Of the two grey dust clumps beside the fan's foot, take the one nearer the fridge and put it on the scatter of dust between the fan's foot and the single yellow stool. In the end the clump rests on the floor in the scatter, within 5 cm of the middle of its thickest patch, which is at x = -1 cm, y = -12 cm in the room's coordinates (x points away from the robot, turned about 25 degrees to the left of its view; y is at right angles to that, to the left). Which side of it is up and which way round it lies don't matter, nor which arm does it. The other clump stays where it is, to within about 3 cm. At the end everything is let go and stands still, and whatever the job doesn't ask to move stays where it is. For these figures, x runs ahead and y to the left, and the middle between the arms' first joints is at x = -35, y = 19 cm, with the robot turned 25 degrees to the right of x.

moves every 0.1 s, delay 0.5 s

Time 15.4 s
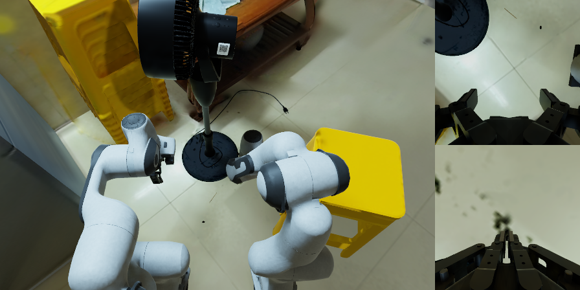C560 R528802385499600499481499402004e547651316 L439735359503600499504499400085e440650241

R502500503
R502500503502500499516
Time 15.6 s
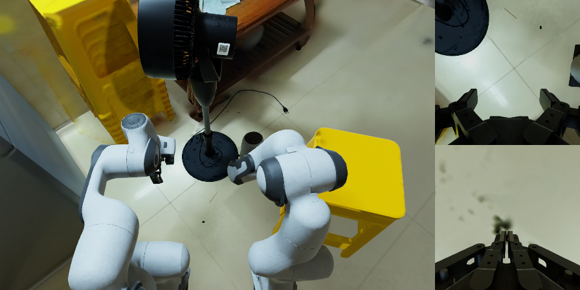C560 R528805385499600498482498402004e547653319 L439735359503600499504499400085e440650241

R502500502502500499516
R502501502501500499516
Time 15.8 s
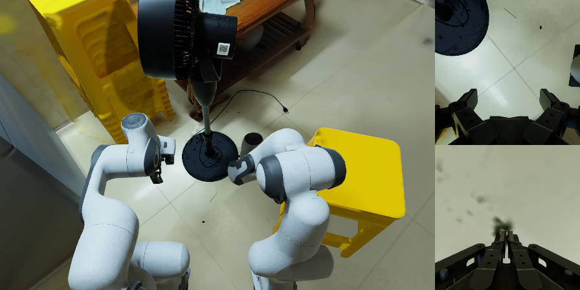C560 R528807385499600498482498402004e547654321 L439735359503600499504499400085e440650241

R501501500501500499506
hold
